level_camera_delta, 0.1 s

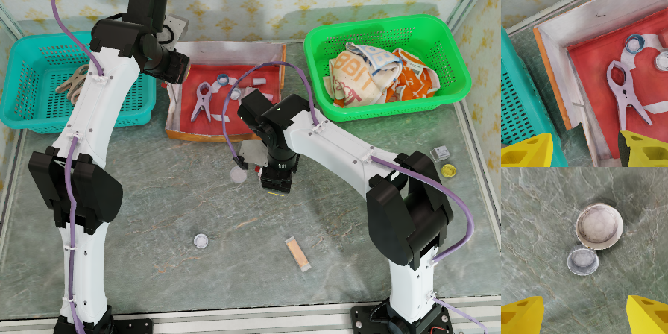R 61 786 321, 4 100 1, 24 -2 97, 56. L -185 684 535, 7 88 48, 94 10 -33, 44. Camera 858, -1 92 39, 100 1 0

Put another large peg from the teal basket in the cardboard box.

R498502499498503504501 L471479499506510499501
